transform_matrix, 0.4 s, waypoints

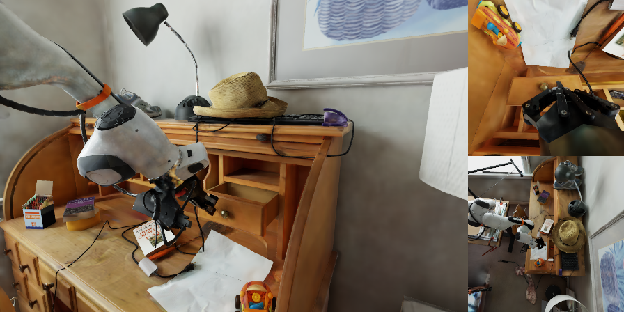R 652 -259 199, 67 1 -74, -1 100 0, 1. Camera 238 -663 464, 77 61 -20, 62 -79 0
matrix: -0.741 -0.012 0.672 0.652 -0.007 1.000 0.009 -0.259 -0.672 0.002 -0.741 0.199; gripper: 0.001

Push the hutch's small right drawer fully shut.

matrix: -0.746 -0.011 0.666 0.650 -0.004 1.000 0.012 -0.257 -0.666 0.006 -0.746 0.200
